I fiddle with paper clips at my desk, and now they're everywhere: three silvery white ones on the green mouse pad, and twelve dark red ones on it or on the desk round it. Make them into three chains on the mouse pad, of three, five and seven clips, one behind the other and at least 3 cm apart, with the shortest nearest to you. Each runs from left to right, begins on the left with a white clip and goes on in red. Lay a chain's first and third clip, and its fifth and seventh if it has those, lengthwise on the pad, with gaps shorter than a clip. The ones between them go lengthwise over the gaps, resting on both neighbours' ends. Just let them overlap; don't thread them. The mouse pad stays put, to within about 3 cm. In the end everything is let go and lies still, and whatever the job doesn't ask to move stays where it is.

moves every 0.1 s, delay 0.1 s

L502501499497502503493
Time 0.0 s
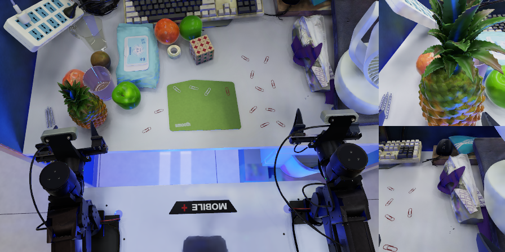C571 R577688327495524597600503505088 L421690319486525596599503514088

L505502497493504507493
L510501494490508511489
L514501491490511513493
L518504489489514513490
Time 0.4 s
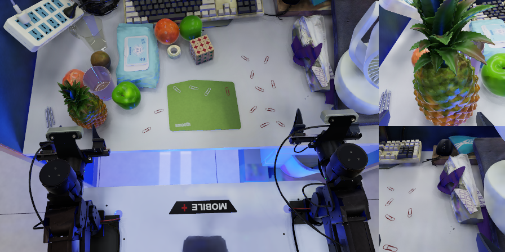C571 R577688327495524597600503505088 L423691317489533594599511507077

L521506488489516513493
L523506488491518513489
L525507489492518512492
L526506491493519511489
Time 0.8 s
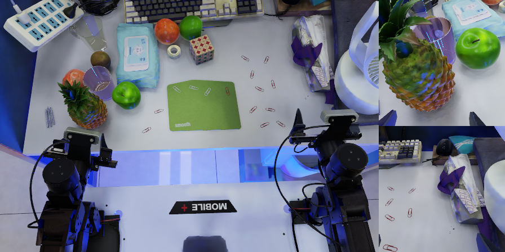C571 R577688327495524597600503505088 L431693314502544590595526485065

L524506492494518511492
L523505494495518511489
L524505496495519511493
L525505500496519511490
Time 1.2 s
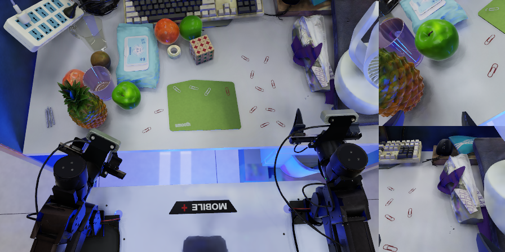C571 R577688327495524597600503505088 L441696311517554583585535460052

L527504502497520511492
L528502506498519511489
L529502510498519511493
L529502515498518512489
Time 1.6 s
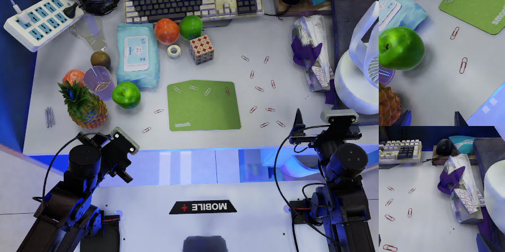C571 R577688327495524597600503505088 L450700312527564572566542438039

L529502519498517512492
L529503523499517512489
L528503526499516512493
L528503528498516513493
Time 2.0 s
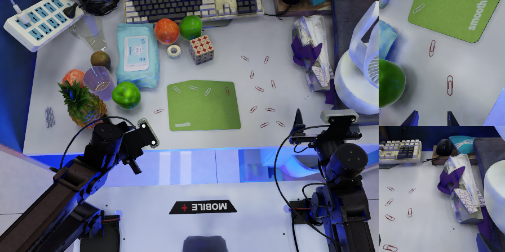C571 R577688327495524597600503505088 L460703319529573562544547423026

L527504528497516513500
L524505528497515512500
L522505528496515512500
L521506527495515512500
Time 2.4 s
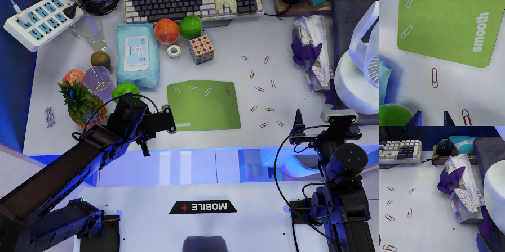C571 R577688327495524597600503505088 L468706330526581553521548415021

L521507527494515512500
L520507525494515512500
L518507523493515512500
L515506519493515512500
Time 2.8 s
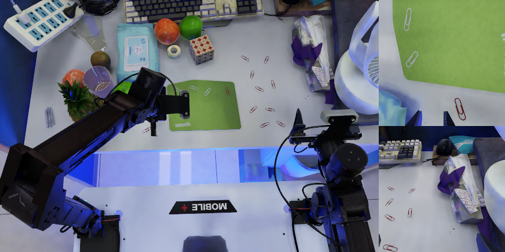C571 R577688327495524597600503505088 L476708343521588543499544410021

L512506516492515511500
L509504512492516511500
L507504508491516511500
L505503505491516510500
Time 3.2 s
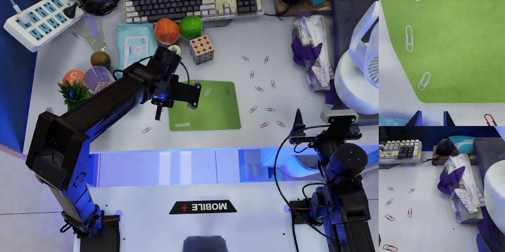C571 R577688327495524597600503505088 L481710351515594532477534409021

L504503503490516509500
L503503502490516509500
L503502500489516509500
L501502499489516508500
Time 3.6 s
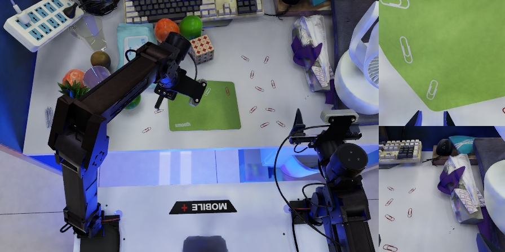C571 R577688327495524597600503505088 L483711354508598520457521412021

L501501498489516508500
L501501498488516507500
L501501497488516507500
L500501496490512505500
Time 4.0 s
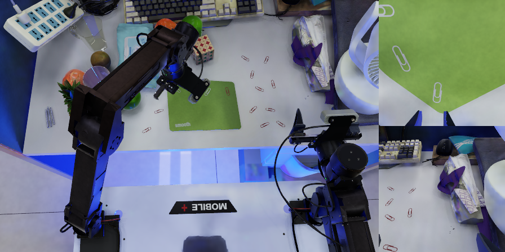C571 R577688327495524597600503505088 L484711357502600508439507421021

L500500496493507502500
L500499496496503501500
L499499496497501500500
L499499495
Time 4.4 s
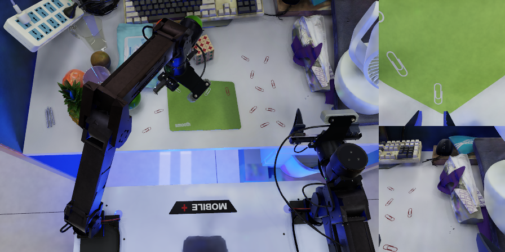C571 R577688327495524597600503505088 L485712357499600502433501426021

L499499495
L499499496
L499499496
L500499497
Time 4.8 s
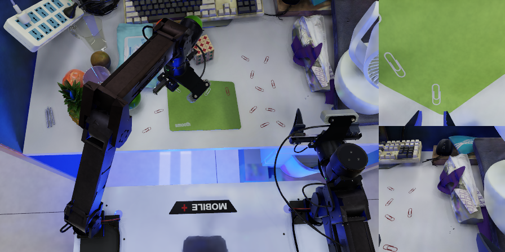C571 R577688327495524597600503505088 L484712357498600501433500426021

L500499498
hold
hold
hold
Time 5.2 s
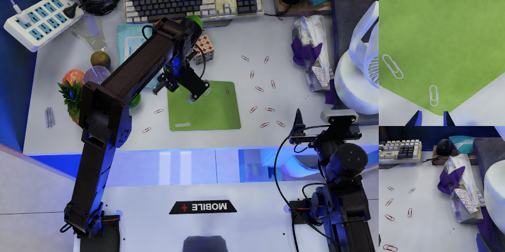C571 R577688327495524597600503505088 L484712356499600500433499426021

hold
L500505500
L500510500
L501514501
L501514501
L501514501
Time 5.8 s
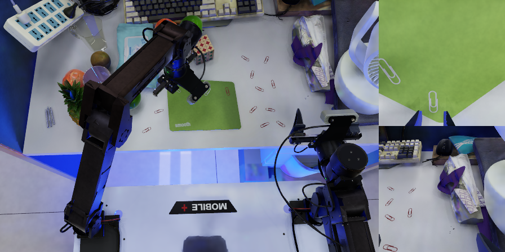C571 R577688327495524597600503505088 L484715356499600500433499426021

L501513500
L501510500
L500508500
L500505500500501499494
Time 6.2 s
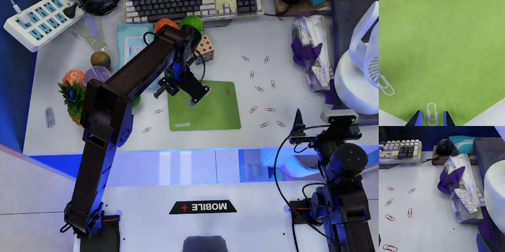C571 R577688327495524597600503505088 L484718356499600500433499426021

L501505500500501500494
L500505500500501500482
L499505498500500501484
L498505497499500501492
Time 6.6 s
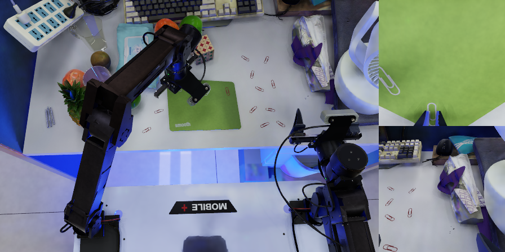C571 R577688327495524597600503505088 L485718357501600501432501426009

L498505497499500502492
L498504497499500502492
L498501498
L498497499
L498494497499494501492
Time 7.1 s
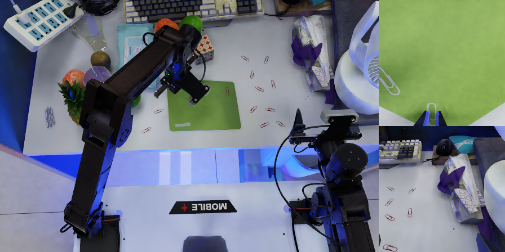C571 R577688327495524597600503505088 L485718357500600501432501426009

L499492497499489501492
L502491497500483500492
L505489498502479499492
L506490498503477499492
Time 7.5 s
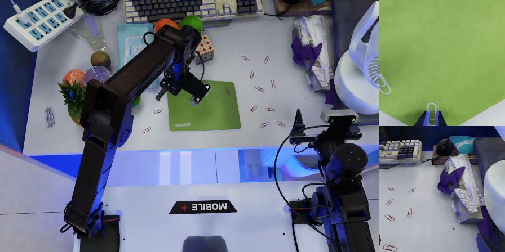C571 R577688327495524597600503505088 L484718354498600498443497418009

L506490499503476499492
L506491500503475499492
L506492500503475499492
L505493500503476499492
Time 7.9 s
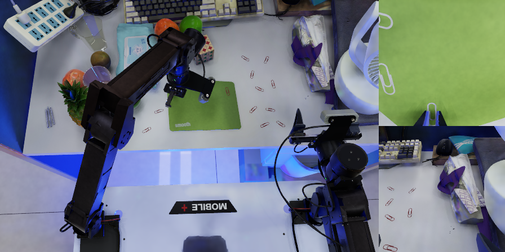C571 R577688327495524597600503505088 L486718352497600497469496405009

L505493501504476498492
L505494501504479498492
L506496501503482499492
L505495502502489499492
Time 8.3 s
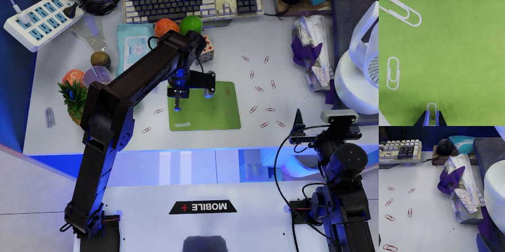C571 R577688327495524597600503505088 L486718351497600498495498400009

L504495503502494498492
L503495504502498498492
L503495504502499498492
L503495504
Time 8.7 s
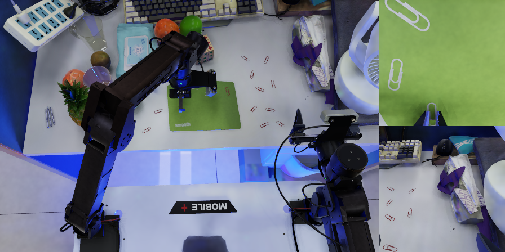C571 R577688327495524597600503505088 L487718350497600498502498400009

L503495504
L503495504
L503496503
L502496502
L501497501
L501497501
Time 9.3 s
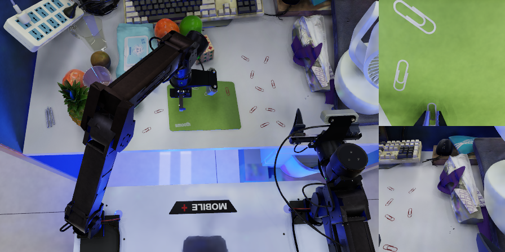C571 R577688327495524597600503505088 L488717351498600499502499400009

hold
hold
hold
hold
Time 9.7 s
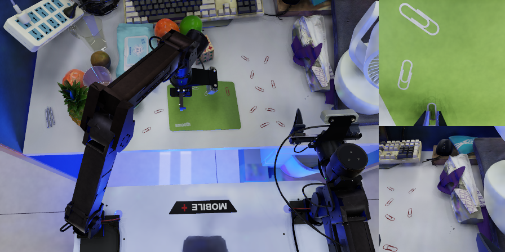C571 R577688327495524597600503505088 L488717351499600500502500400009

L499500499500500501514
L499500499500500500512
L499495499500500500509
L499491499
L493488495500497500500
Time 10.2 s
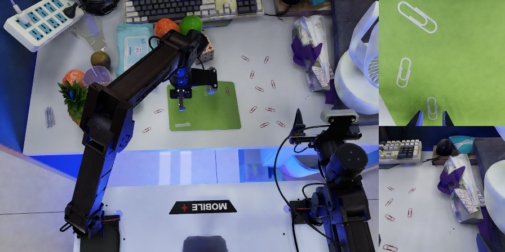C571 R577688327495524597600503505088 L488716351499600500502500400019

L488486492500494500500
L482490488500490501500
L478496485500488501500
L479501486500487500500
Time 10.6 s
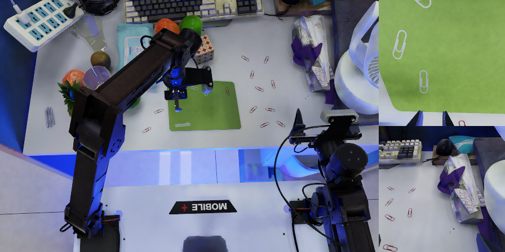C571 R577688327495524597600503505088 L483711347498600500511500401019

L482502490501487500500
L487503493501486500500
L489503493501487500500
L490504495501488500500
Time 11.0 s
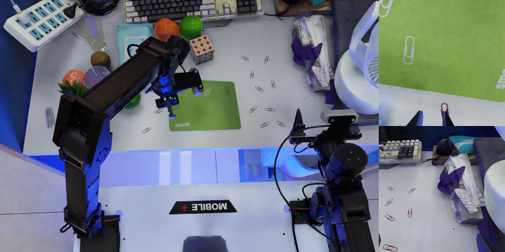C571 R577688327495524597600503505088 L477711342498600499527500404019

L491504496500490500500
L493504497500494500500
L494503497
L495503497
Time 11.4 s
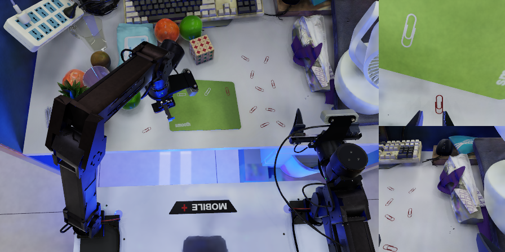C571 R577688327495524597600503505088 L474712340498600499537500407019

L495503497
L495504497
L495504497
L497503498
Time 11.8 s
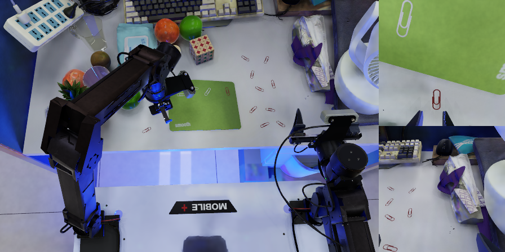C571 R577688327495524597600503505088 L472713339498600499538500407019

L498502499
L500502500
L500502500
L500502500
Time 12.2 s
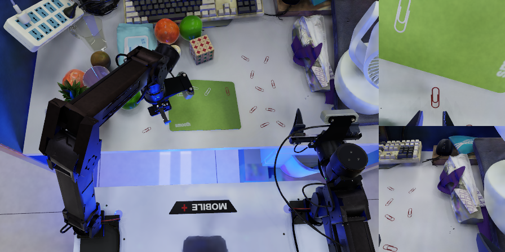C571 R577688327495524597600503505088 L471713338498600500538500407019

L500502500
hold
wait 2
L499509499
L499517499
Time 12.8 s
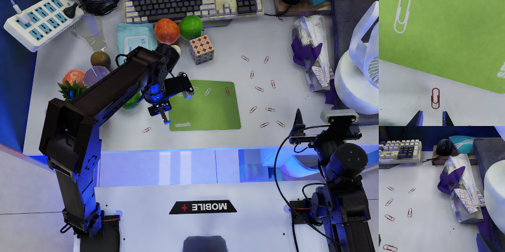C571 R577688327495524597600503505088 L471713338499600500537500407019

L500517500
L500513501
L501508501
L500507500
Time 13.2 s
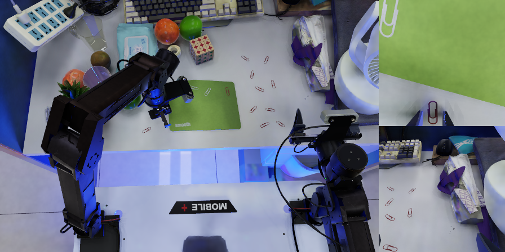C571 R577688327495524597600503505088 L471718338499600500537500407019

L500505500500500501495
L500505501500500501495
L500505500500500500482
L500505499499500500484
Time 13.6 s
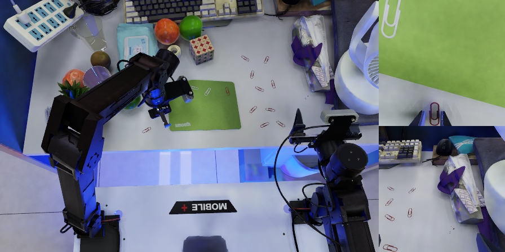C571 R577688327495524597600503505088 L471718338499600501537501407012

L500505498499500501493
L500505498499500501493
L500505498499500501493
L499500498
L499495498
L502489497499501501493
L505482497499503500493
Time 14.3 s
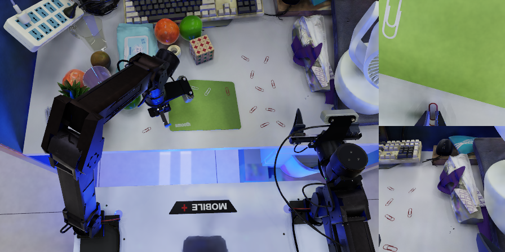C571 R577688327495524597600503505088 L471718338498600500537501407008

L515479496500505500493
L522478493500506500493
L529484490501507500493
L531492489500506500493
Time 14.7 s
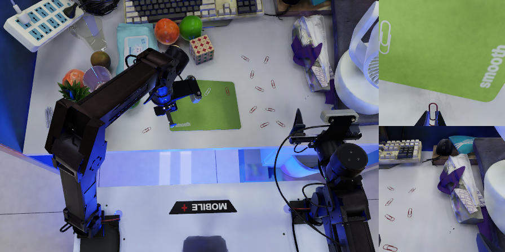C571 R577688327495524597600503505088 L478712336498600500530500405008

L532497488500505500493
L532497489500505500493
L532497490501505500493
L531498490500505500493
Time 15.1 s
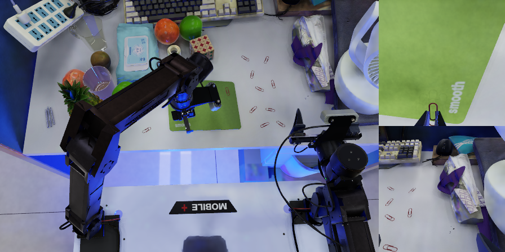C571 R577688327495524597600503505088 L490712332498600500521500402008

L527499491500505500493
L524499492500505500493
L519500494501505500493
L516500495501506500493
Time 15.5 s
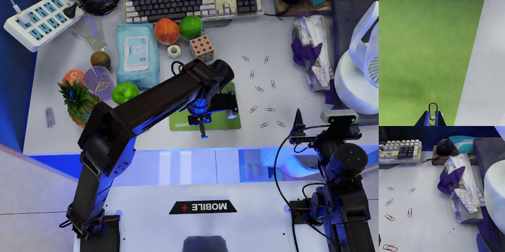C571 R577688327495524597600503505088 L501713329498600499513500401008

L513501497501506500493
L512501498501506500493
L509501499501506500493
L508500500501505500493
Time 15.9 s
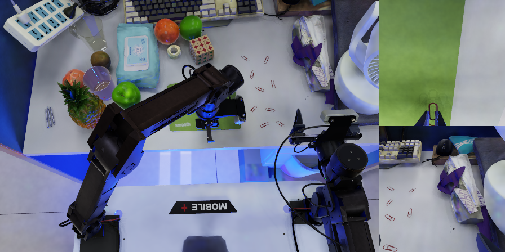C571 R577688327495524597600503505088 L505715327498600499507499400008

L507500500501503500493
L506500500
L506500500
L506500501
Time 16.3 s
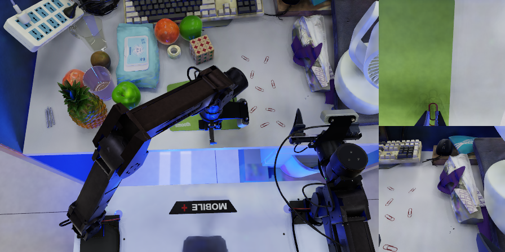C571 R577688327495524597600503505088 L507716327498600499503499400008

L506501501
L506501501
L504499501
L503497502
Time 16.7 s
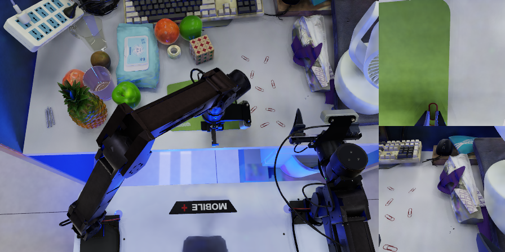C571 R577688327495524597600503505088 L509718326498600499502499400008

L502497502
L502497502
L501497502
L501497502
L501497501
L501498501
